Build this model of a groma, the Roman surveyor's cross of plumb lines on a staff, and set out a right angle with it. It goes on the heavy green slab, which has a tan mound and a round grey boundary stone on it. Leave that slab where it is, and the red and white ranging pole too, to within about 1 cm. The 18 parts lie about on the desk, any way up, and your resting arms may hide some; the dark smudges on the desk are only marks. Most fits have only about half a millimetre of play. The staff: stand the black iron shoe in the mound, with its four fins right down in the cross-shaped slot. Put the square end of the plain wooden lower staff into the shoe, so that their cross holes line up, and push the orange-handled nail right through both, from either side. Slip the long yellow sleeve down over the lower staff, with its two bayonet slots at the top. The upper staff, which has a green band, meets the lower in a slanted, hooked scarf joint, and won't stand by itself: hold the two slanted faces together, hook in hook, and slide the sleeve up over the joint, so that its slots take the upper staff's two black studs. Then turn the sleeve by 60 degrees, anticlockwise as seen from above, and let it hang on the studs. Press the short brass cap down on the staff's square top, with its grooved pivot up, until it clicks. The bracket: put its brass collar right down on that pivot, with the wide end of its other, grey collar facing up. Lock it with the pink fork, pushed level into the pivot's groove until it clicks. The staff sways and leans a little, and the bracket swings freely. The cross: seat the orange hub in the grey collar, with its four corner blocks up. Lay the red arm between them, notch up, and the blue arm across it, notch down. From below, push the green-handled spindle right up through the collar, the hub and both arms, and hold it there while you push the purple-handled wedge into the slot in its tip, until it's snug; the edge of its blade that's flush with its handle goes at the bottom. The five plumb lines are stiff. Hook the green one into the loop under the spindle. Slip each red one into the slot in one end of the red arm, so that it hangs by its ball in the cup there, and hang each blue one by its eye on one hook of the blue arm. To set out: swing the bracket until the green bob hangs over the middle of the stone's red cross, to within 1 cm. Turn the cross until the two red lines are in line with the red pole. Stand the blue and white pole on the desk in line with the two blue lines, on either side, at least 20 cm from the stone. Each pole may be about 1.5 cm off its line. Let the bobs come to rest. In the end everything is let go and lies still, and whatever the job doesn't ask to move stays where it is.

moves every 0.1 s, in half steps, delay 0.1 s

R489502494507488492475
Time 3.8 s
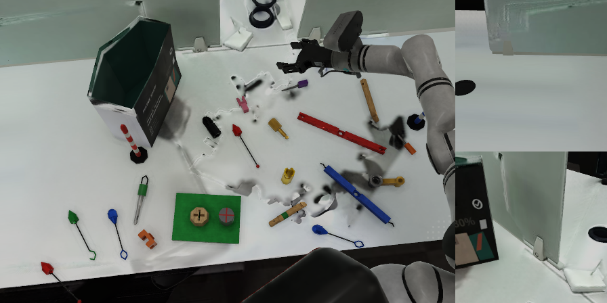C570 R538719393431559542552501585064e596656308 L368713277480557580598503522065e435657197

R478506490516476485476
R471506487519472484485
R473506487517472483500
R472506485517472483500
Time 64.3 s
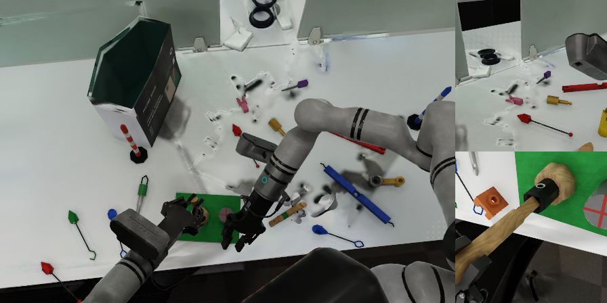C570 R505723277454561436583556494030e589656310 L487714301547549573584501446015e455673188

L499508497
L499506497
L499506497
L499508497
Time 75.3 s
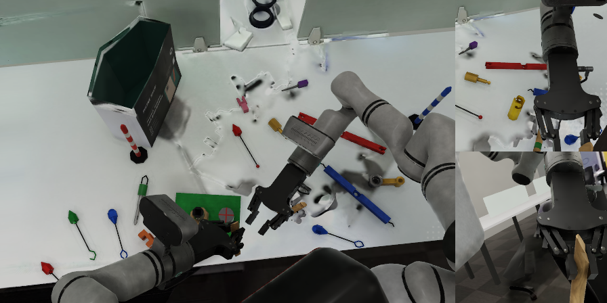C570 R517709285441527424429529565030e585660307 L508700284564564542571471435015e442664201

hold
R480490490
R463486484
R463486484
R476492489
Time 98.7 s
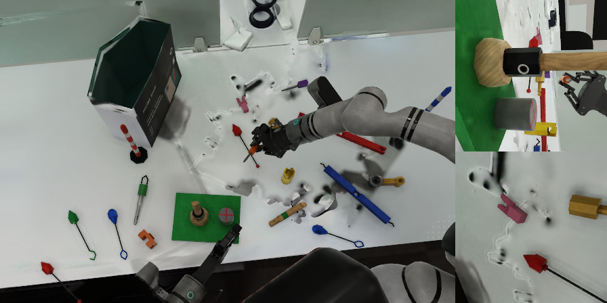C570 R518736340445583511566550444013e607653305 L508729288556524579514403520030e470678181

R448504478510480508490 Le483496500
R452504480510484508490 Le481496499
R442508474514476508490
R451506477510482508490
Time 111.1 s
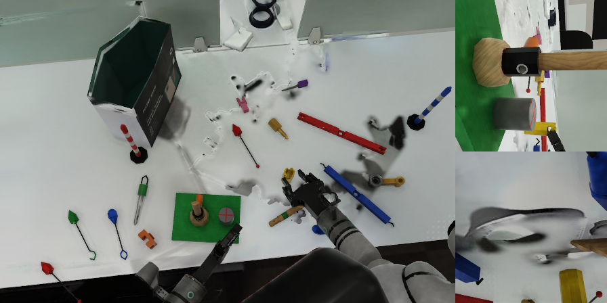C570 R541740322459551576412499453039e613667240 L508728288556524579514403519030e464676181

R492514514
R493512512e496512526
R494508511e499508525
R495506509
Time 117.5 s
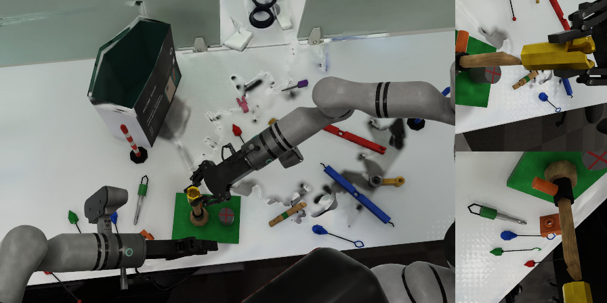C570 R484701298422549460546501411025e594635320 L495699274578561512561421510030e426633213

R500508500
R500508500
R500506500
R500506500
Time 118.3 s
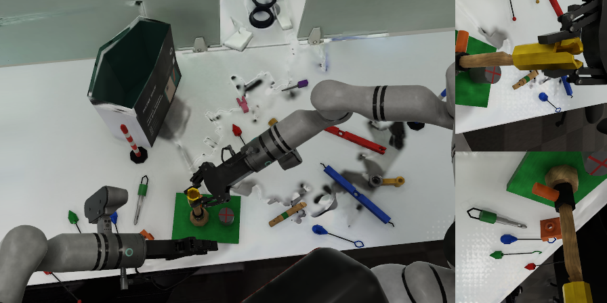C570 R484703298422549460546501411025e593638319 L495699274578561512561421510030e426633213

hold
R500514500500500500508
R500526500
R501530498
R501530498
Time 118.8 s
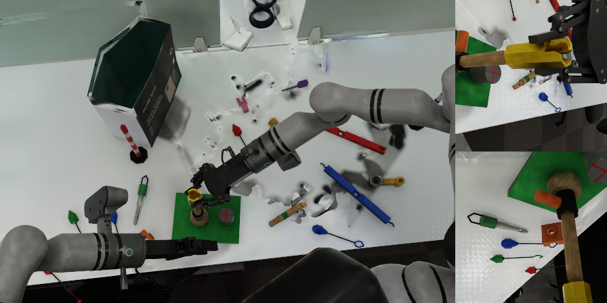C570 R484706299422549461546501411025e593639319 L495699274578561512561421510030e426633213

R501518498
R501514498
R501518498
R501518498
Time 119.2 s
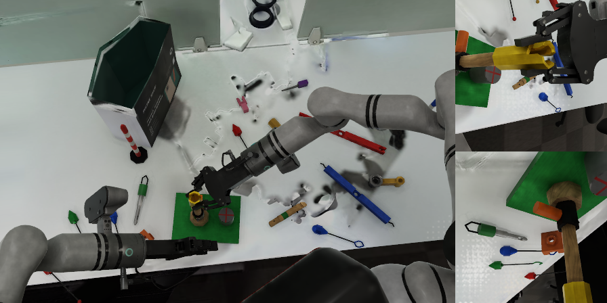C570 R484711299422549460546501411025e592643318 L495699274578561512561421510030e426633213

R499510497
R500510500
R500512500
R500514500
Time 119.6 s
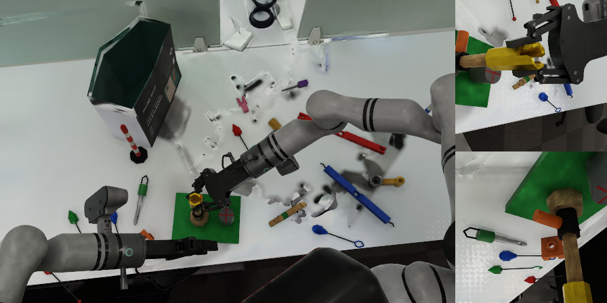C570 R484714299422549460546501411025e591645317 L495699274578561512561421510030e426633213

R499514497
R500510500
R500502500
hold
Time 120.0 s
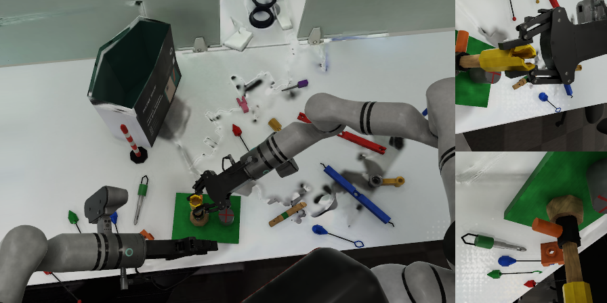C570 R485716298422549460546501411025e590647316 L495699274578561512561421510030e426633213

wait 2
R500510500
R500522500
R501528498
R499526497
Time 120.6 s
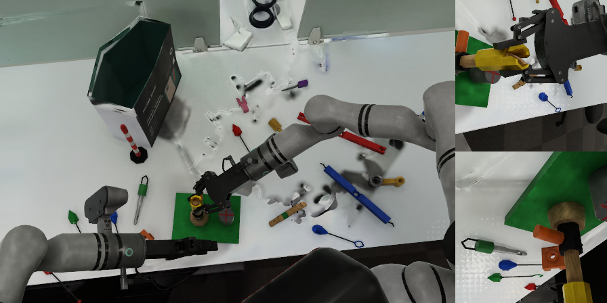C570 R485719299422549460546501411025e590649315 L495699274578561512561421510030e426633213

R499524497
R499520497
R499516497
R501508498
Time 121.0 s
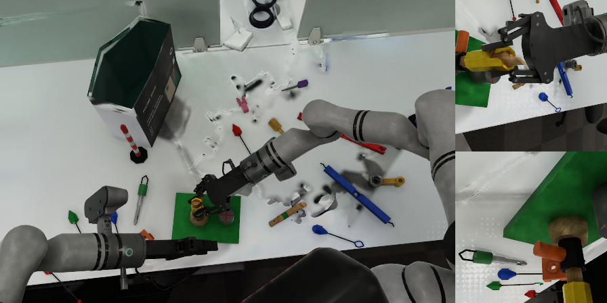C570 R484724298422549460546501411025e588652313 L495699274578561512561421510030e426633213

R500508500
R500512500
R499514497
R501514498
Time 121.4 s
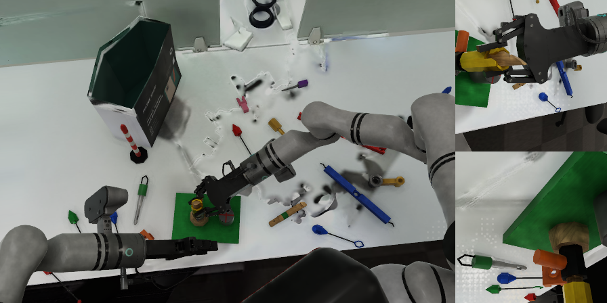C570 R485726298422549460546501411025e587654312 L495699274578561512561421510030e426633213

R501508498
hold
hold
hold
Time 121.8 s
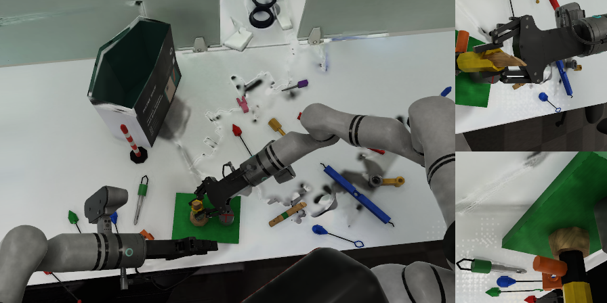C570 R485727298422549460546501411025e586655312 L495699274578561512561421510030e426633213

R500500500499500502515
R500500500499500502515
R500500500500500500510
hold
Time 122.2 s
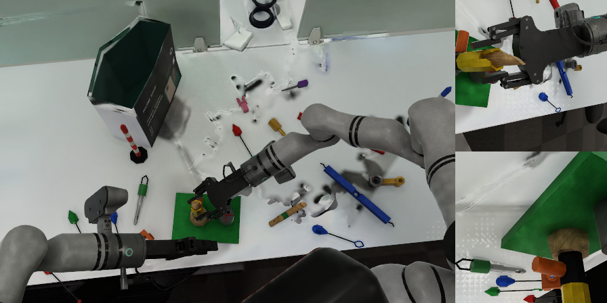C570 R485727298422548460546501411038e586655312 L495699274578561512561421510030e426633213

hold
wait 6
R516490508
R530480516
R541480522
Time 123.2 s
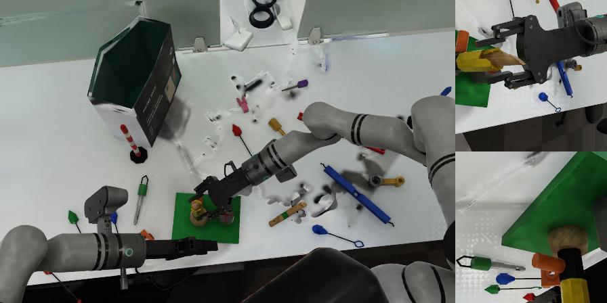C570 R486726299422548460546501411039e588654312 L495699274578561512561421510030e426633213

R539478521
R551496511502500494492
R566514501504498491492
R572524497507496488494
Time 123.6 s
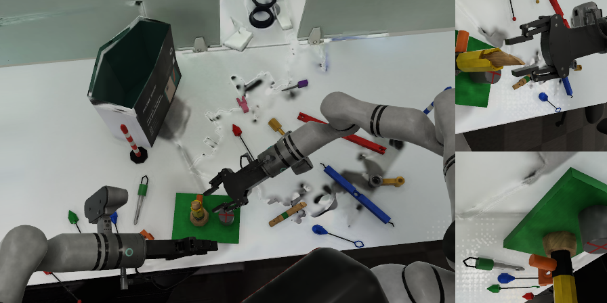C570 R496723302423550460547501412035e595649313 L495699274578561512561421510030e426633213

R572524497507496488500
R571524499507498488500e540488490
R571524499507498488500e539490487
R570522497506496489500
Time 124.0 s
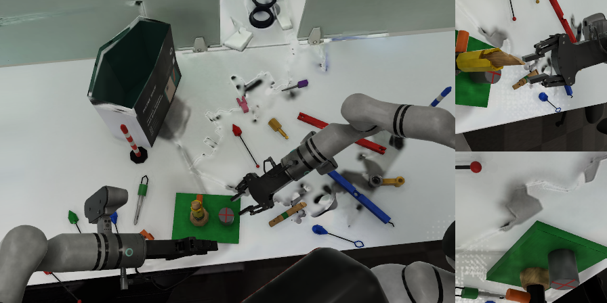C570 R510728300429559460549501413031e603646312 L495699274578561512561421510030e426633213

R569522498504496489500
R564522494504496489500
R541514494503498493500
R533512498502500494500
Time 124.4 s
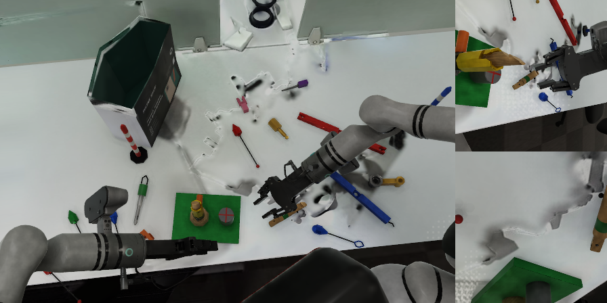C570 R522731300434564461552500414031e609643311 L495699274578561512561421510030e426633213

R535512498502498494500
R535512498502498494500
R529508498502498494500
R525508497
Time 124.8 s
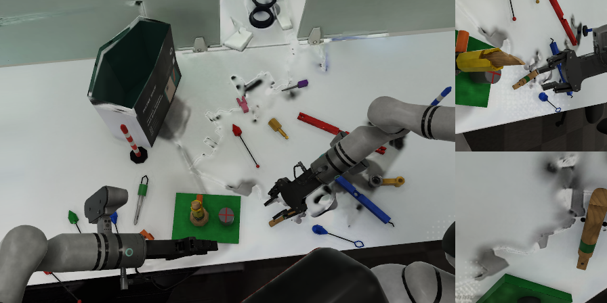C570 R528734300437568461553500415031e611641310 L495699274578561512561421510030e426633213

R520506499
R516506497501500496500
R516506497
R516506497
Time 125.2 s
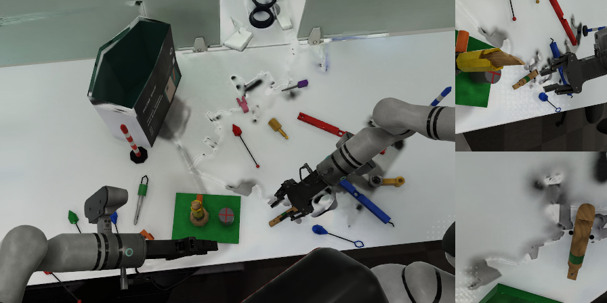C570 R532735299439570462553500415031e613640309 L495699274578561512561421510030e426633213

R515506499501500498500
R511502500
R506502500
hold
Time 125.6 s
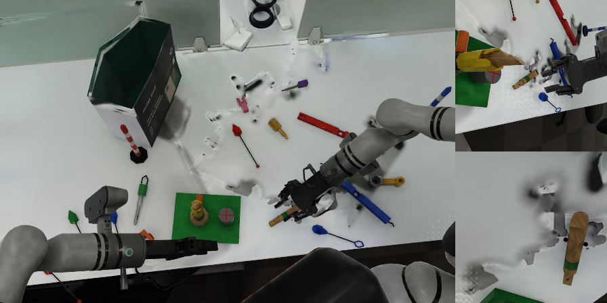C570 R534735299440570462553500415031e614640309 L495699274578561512561421510030e426633213

hold
R515526506
R525546512
R521546508
R509528504
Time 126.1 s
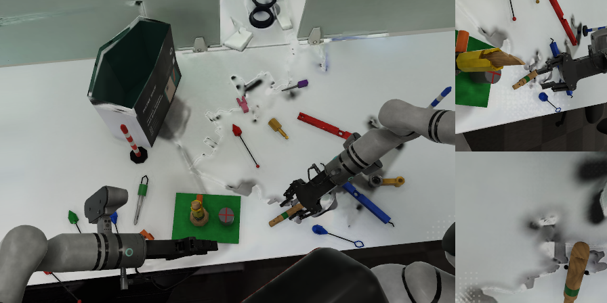C570 R538742301441571462554500416031e613644308 L495699274578561512561421510030e426633213

R497522497
R489524494
R488522491
R490518492
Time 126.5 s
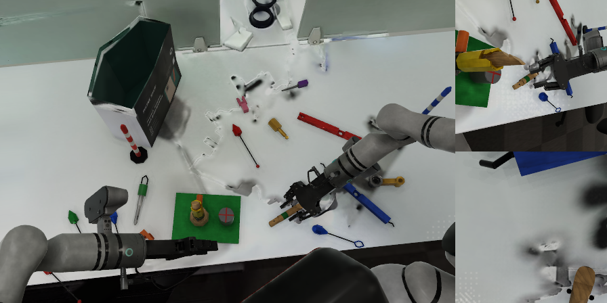C570 R538747302440571463553500415031e610648306 L495699274578561512561421510030e426633213

R492514493
R494512493
R492512493500498500493
R491510490500498500493
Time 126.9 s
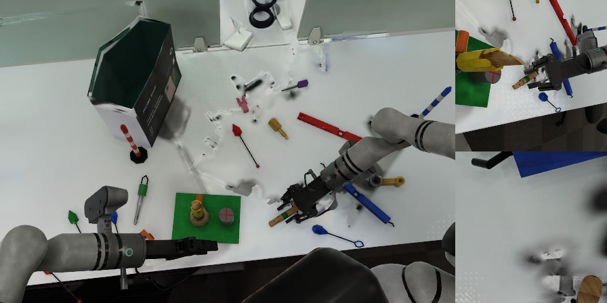C570 R537750301440571462553500415030e608651306 L495699274578561512561421510030e426633213

R490508492500500500495
R495506496500500500475
R497502497500500500475
R499502497500500500486
